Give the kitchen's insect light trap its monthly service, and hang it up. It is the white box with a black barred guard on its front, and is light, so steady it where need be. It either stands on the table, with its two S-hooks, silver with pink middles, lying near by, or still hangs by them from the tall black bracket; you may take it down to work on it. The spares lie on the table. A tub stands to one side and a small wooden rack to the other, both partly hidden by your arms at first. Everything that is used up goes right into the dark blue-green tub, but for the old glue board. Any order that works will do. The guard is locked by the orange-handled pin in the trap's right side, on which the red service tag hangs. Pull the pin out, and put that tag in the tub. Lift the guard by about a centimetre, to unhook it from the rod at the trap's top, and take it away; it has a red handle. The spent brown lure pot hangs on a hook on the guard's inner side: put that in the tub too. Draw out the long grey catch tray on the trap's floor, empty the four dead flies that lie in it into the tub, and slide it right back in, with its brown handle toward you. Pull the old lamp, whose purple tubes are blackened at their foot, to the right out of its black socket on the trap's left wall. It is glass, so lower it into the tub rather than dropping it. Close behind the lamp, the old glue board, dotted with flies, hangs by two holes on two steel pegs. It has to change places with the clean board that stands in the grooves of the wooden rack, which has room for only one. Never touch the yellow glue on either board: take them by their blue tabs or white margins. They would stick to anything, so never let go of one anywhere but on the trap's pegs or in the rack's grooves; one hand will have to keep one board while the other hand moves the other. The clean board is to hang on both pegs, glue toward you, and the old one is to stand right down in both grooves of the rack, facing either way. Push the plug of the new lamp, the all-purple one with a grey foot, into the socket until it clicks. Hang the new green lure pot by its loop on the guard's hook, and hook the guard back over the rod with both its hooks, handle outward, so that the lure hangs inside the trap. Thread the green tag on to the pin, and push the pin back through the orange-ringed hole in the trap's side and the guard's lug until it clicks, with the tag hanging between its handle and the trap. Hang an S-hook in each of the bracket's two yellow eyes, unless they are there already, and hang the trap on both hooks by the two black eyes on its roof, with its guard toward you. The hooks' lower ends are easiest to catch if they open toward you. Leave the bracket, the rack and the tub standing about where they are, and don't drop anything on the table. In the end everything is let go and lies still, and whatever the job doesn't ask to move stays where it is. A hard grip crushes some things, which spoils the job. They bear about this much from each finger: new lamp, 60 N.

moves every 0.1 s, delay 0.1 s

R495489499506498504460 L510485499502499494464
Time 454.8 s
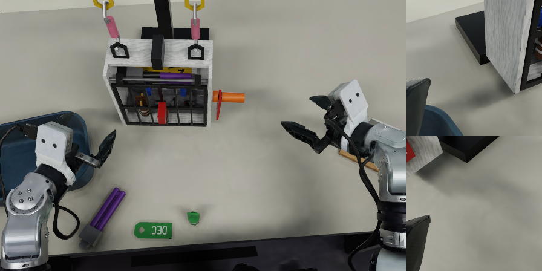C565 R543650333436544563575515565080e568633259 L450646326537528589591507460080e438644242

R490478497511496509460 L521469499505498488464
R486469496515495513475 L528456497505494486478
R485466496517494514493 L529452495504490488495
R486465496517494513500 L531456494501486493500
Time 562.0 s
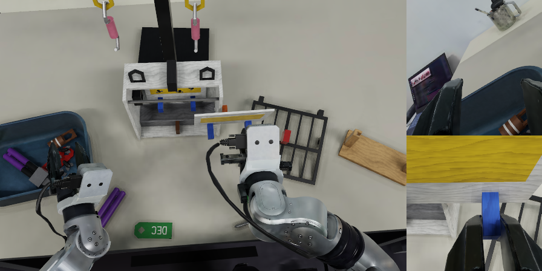C565 R519645321494540591600501506010e560639260 L439645315468499595572565525037e431638235

R496499500 L522493495507506515500
R496498500e494505498 L530493493508508519500
R496498500e494505498 L532494493508508520500
R498496500 L535495493508508520500
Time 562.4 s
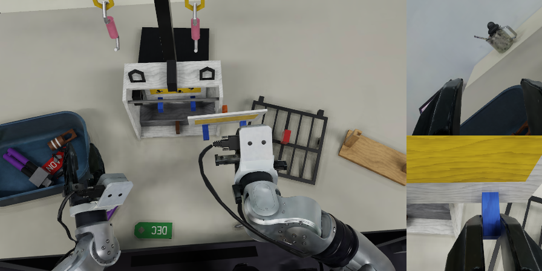C565 R518645321494540592600499507010e558640261 L448643314479487597562575524037e431638237

R498497500 L536496493508508520500
R498497500 L537498493507508521500
R498498500 L538498494507508521500
L539499495507507521500e513511509
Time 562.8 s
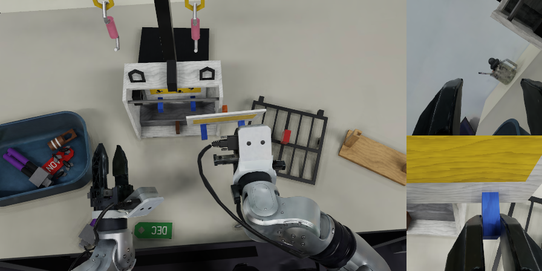C565 R518645321494539592600499507010e557641261 L462641312494476597546585524037e433640240

L540500496507507521500e515511510
L541501497507507521500
L542501497506507521500
L527502497504504514500
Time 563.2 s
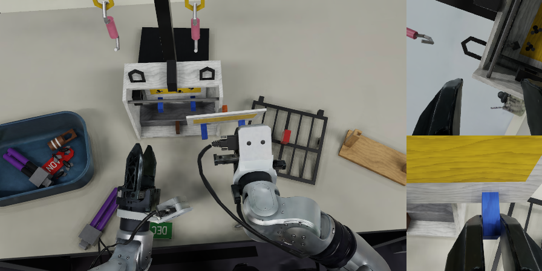C565 R518645322494539592600499507010e557641261 L477641312511469594527592527037e438643245

L525503498504503513500
L526503499504504513500
Re496504497 L529502500504504513500
Re496504497 L517502499503502509500
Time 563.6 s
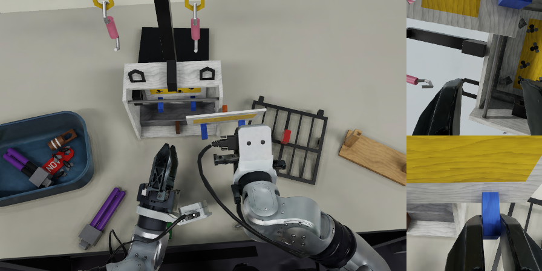C565 R518644322494539592600499507010e557641261 L487642312522468592513595529037e442644250

L513502499502501507500
R501502499 L514501500502502506500
R501502499 L514500501503502506500
L513500500503502505500
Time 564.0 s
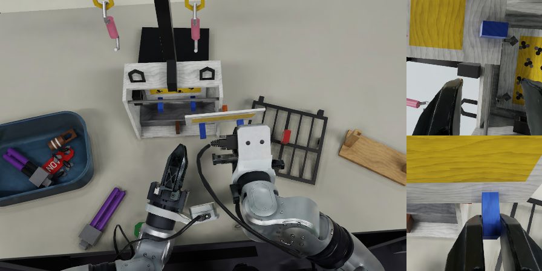C565 R517644322493538592600500507010e556642260 L492643312528470591505595530037e444644253

L511500500502501505500
L510500500502501504500
L510499500502501503500
L509499500503501503500
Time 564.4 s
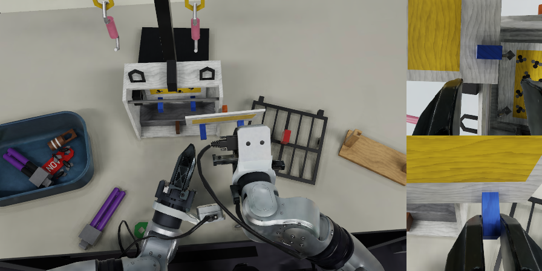C565 R517645321493539592600500507010e556642260 L496644312531471590500595531037e446644255

L508498500503501503500
L505498500
L503497499
L502497499
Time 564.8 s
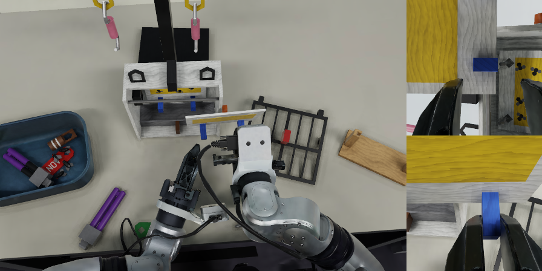C565 R517645321493539592600500507010e556642260 L498645312534471590498595532037e447644256

L502496500
L502496500
L502496500
L501497500
hold
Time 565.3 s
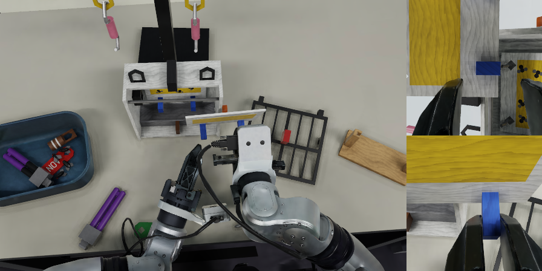C565 R517645321493539592600500507010e556642260 L499644312534470589498594533037e447644256

hold
hold
hold
hold
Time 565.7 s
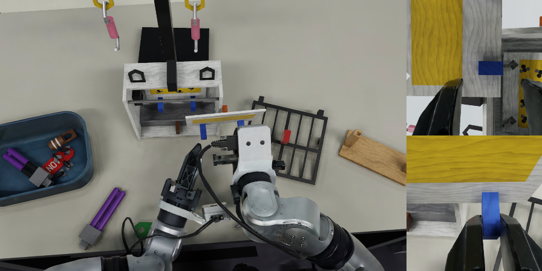C565 R517645321493539592600500507010e556642260 L499644312534469589498594533037e447644257

L502499505
L503497509
L504496510
L502498510498500499500
L502499509
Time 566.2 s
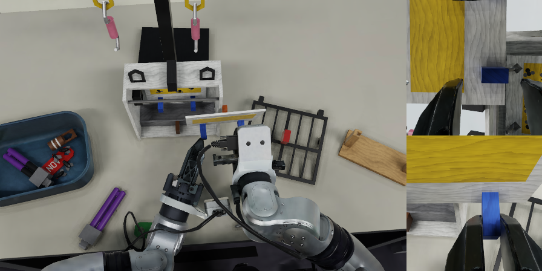C565 R517645321493539592600500507010e556642260 L500642315534468589498594534037e448644258

L501499506
L502499506
L502499508
L502498509
